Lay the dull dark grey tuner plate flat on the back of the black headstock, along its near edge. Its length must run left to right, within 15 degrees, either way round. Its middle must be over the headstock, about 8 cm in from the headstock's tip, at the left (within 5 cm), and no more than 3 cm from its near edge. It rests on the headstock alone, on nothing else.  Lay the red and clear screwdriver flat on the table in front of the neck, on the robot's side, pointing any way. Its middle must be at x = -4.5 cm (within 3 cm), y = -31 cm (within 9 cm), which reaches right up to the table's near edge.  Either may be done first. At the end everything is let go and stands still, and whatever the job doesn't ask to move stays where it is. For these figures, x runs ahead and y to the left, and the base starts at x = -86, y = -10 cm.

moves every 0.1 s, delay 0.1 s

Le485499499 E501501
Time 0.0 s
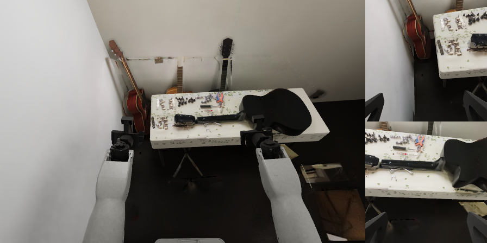C555 R587686365506563578599487503089e581653214 L442686364491562578599514501089e452653213 E500555

L498503499e471496499
R500501498 L496502498e491499499
L489500499e489499499
L494502499e508501499
L507504498e495499499
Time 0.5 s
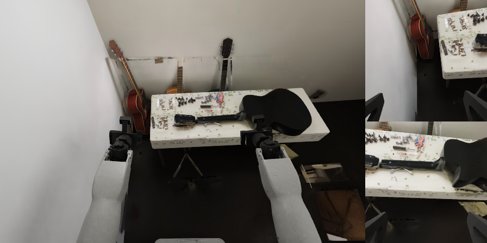C555 R587686365506563578599487503089e581653214 L444686364493563578599513498090e447652213 E500555

L495501499e509501499
L497501499e491499500
L492500500e506501500
L503502500e493499500
Le508501500
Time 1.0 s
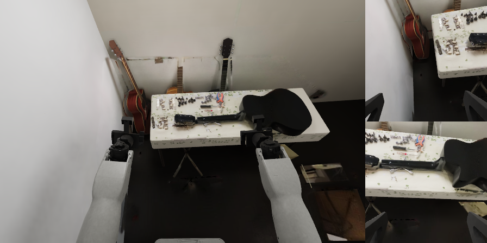C555 R587686365506563578599487503089e581653214 L441686364489562578599515503090e447652213 E500555

L505501500e493499500
L495500500e507501500
L500500500e492499500
L496500500e507501500
L505501500e493499500
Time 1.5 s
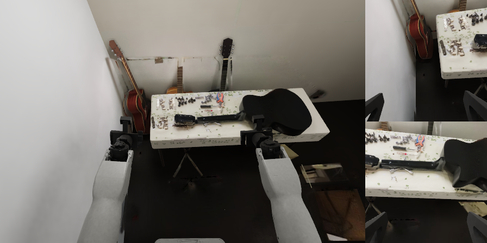C555 R587686365506563578599487503089e581653214 L443686364493563578599513499090e447652213 E500555

Le508501500
L503501500e493499500
L495500500e507501500
L503501499e492499500
L497500500e507501500
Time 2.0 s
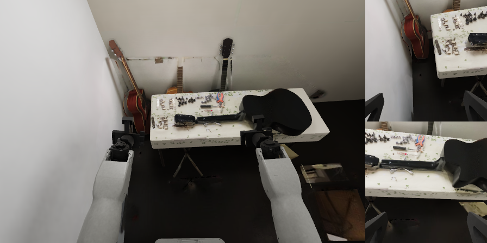C555 R587686365506563578599487503089e581653214 L442686364491562578599514501090e447652213 E500555

L504501500e493499500
L496499500e508501500
L503501499e493499499
L497500500e507501500
L504501500e492499500
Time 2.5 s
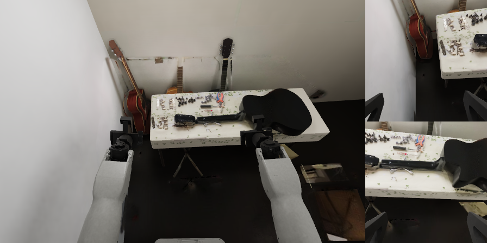C555 R587686365506563578599487503089e581653214 L444686364493563578599513499089e448652213 E500555

L497500500e508501500
L502501500e493499500
L496500500e508501500
L504501500e492499500
L497499500e508501500
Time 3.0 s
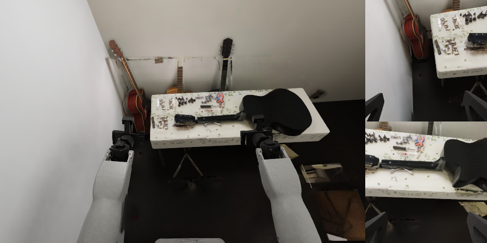C555 R587686365506563578599487503089e581653214 L442686364491562578599514501089e447652213 E500555

L504501500e492499500
L496500500e508501500
L503501500e492499500
L497500499e507501500
L504501500e492499500
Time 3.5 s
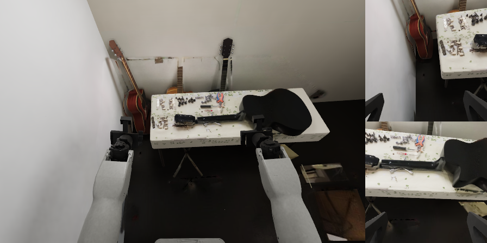C555 R587686365506563578599487503089e581653214 L444686364493563578599513499089e448652213 E500555

L496500500e508501500
L503500500e493499500
L496500500e507501500
L504501500e493499500
L497500500e508501500
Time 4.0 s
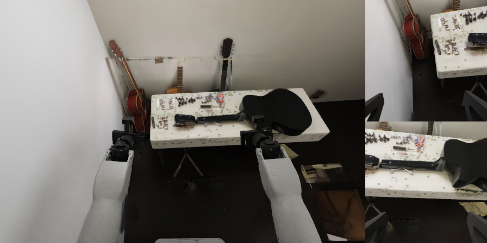C555 R587686365506563578599487503089e581653214 L441686364489562578599514502089e447652213 E500555

L503501500e493499500
L497500500e508501500
L502501500e492499500
L497500500e507501500
L504501500e492499500
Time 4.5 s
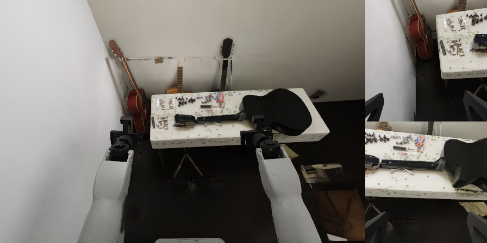C555 R587686365506563578599487503089e581653214 L442686364491562578599514501089e448652213 E500555

L497500499e508501500
L503501500e493499500
L496500500e507501500
L503500500e492499500
L497500499e508501500
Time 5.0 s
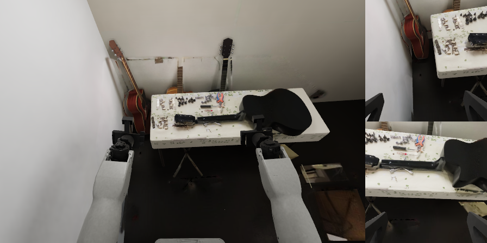C555 R587686365506563578599487503089e581653214 L441686364489562578599514502089e447652213 E500555

L503501500e493499500
L497500500e508501500
L504501500e493499500
L496500500e507501500
L503501500e492499500
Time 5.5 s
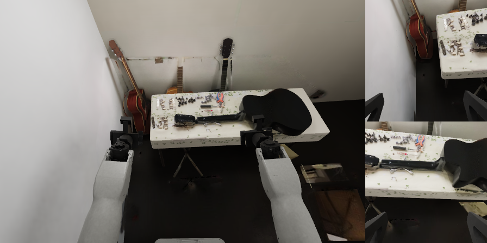C555 R587686365506563578599487503089e581653214 L444686364493563578599513499089e448652213 E500555

L496499500e507501500
L503500500e493499500
Le508501500
L504501500e493499500
L497500500
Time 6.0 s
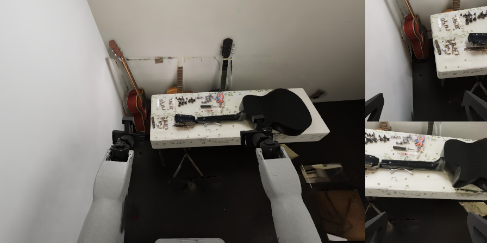C555 R587686365506563578599487503089e581653214 L443686364491562578599513501089e447652213 E500555

L503501500
L496500500
L498500500
hold
hold
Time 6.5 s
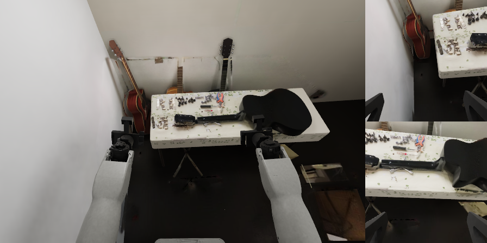C555 R587686365506563578599487503089e581653214 L443686364491563578599513501089e446652213 E500555

hold
hold
B505500495
B510500490
B515499487
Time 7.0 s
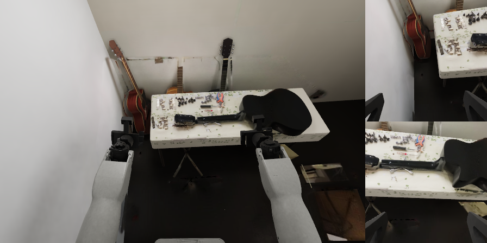C555 R587686365506563578599487503089e581653215 L442686364491562578599514501089e446652214 E500555

B518499486
B520499486
B520499486
B520498486
B520498486
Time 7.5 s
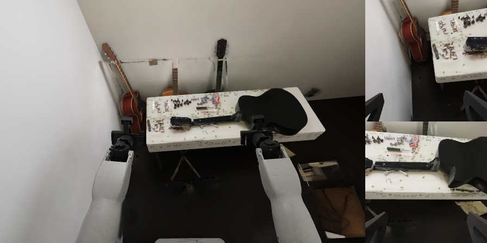C556 R584687365505563578599487505089e580653214 L440687361490562577599513502089e445652210 E500555

B520498486
B520498486
B520498486
B520498486
B520499486
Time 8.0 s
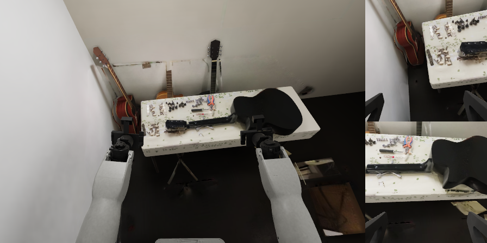C556 R586687363506563578599487503089e579653212 L441687361491563578599513501089e444652210 E500555

B520499487
B520499486
B520498486
B520498486
B520498486
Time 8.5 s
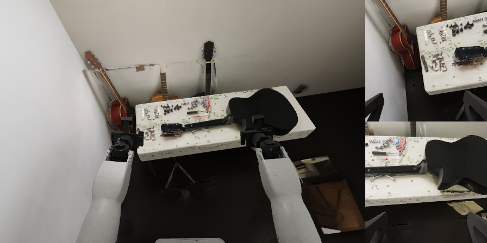C556 R584685363506563578599487503089e578651212 L440685361491563578599513501089e443651211 E500555

B520498486
B520498486
B520498486
B520498486
B520499486
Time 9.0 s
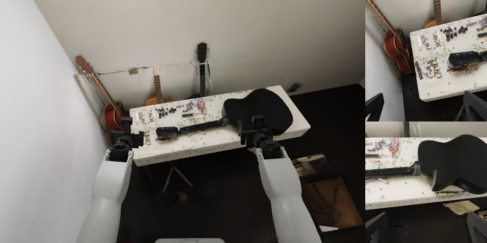C556 R584686365506563578599487503089e578652214 L439686363491563578599513501089e443651213 E500555

B520499486
B520499486
B520498486
B520498487
B520498487
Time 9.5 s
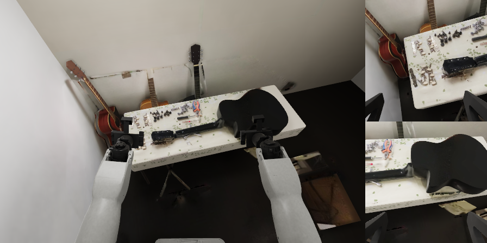C556 R584685362505563578599487504089e578652211 L439686359490563577599513502089e443651209 E500555

B520498486
B520499486
B520499486
B520499486
B520498486
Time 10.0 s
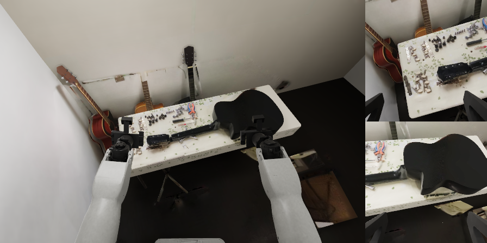C556 R584684365506563578599487503089e578650214 L439684363491563578599513501089e443650212 E500555

B521498487
B521498486
B521499486
B520499486
B520499486
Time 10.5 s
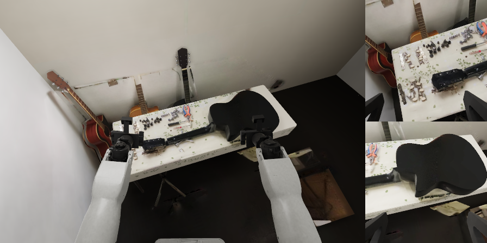C556 R585687363506563578599487503089e580653212 L441687361491563577599513501089e445652210 E500555

B520498486
B520498486
B520498486
B520499486
B520499486
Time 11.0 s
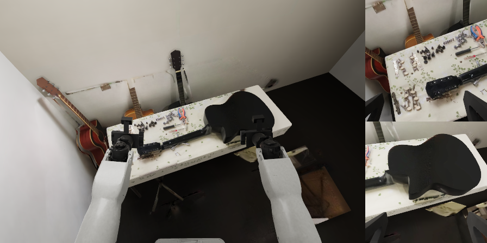C556 R582682363506563578599487503089e576649212 L438682361491563578599513501089e441648210 E500555

B520499487
B520499487
B520498486
B520498486
B520498486
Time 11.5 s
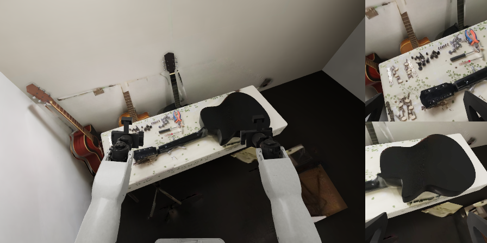C557 R585689358507563578599487501089e575655207 L440689359493563578599513499089e440654209 E500555

B520499486
B521499486
B521499486
B521499486
B520499486
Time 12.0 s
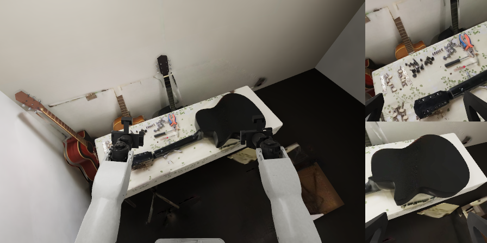C556 R586688365506563578599487503089e579654214 L442688364491563578599513500089e444653213 E500555

B520499486
B520499487
B520498487
B520498487
B520498486
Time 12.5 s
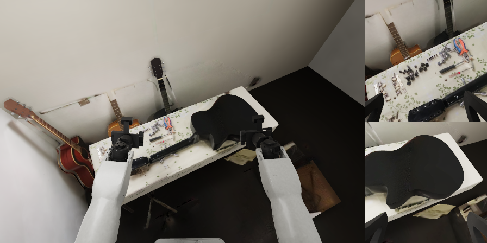C556 R587685362506563578599487503089e581652211 L442685360491563577599513501089e446651209 E500555

B520499486
B520499486
B520499486
B520499486
B521499486
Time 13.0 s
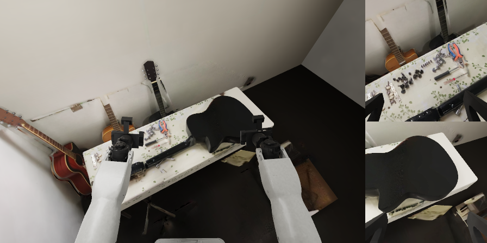C556 R586684361505563578599487504089e581651210 L442684359491563577599513501089e445650208 E500555

B521499486
B521499486
B520499486
B520499486
B520499486
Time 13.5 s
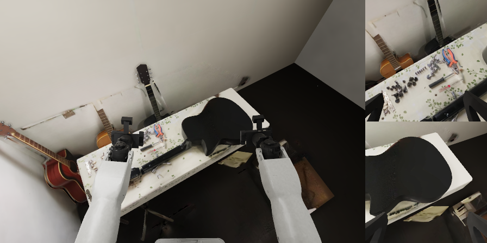C556 R584686362505563578599487504089e579652211 L440686359490563577599513501089e444652209 E500555

B520499487
B520499487
B520499486
B520499486
B520499486
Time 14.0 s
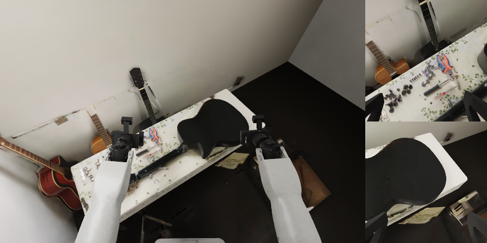C556 R583689362506563578599487503089e577656212 L439689361491563578599513501089e442655210 E500555

B521499486
B521499486
B521498486
B520498486
B520499486
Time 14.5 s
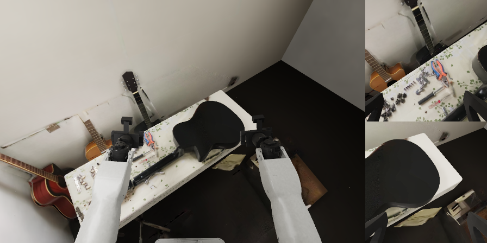C556 R584687364506563578599487503089e579654213 L440687361491563578599513501089e443653211 E500555

B520499486
B520499486
B520499486
B520499487
B520499487
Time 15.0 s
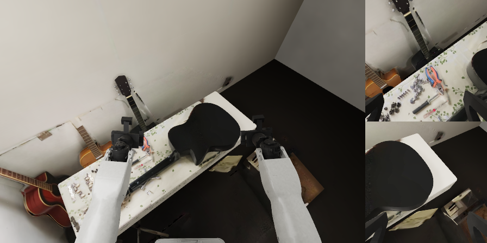C556 R585691362505563578599487504089e580657211 L441691359490563577599513501089e445657208 E500555

B520499486
B521499486
B521499486
B521499486
B520499486
